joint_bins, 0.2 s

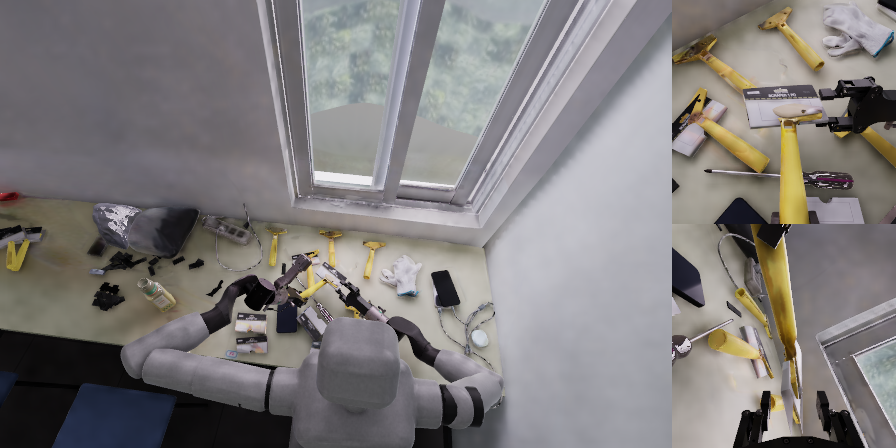R joints 19 35 -69 -92 -30 -4 -21, 406 52 93, 63 78 -1, 36 -28 89, 43. L joints -94 83 110 -130 -93 45 9, 342 193 144, 34 -39 -85, -65 -75 9, 28. Camera -99 48 1328, 54 3 -84, 8 -100 1

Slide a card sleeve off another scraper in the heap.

130 124 128 131 128 128 129 157 128 128 128 128 128 128 128 0
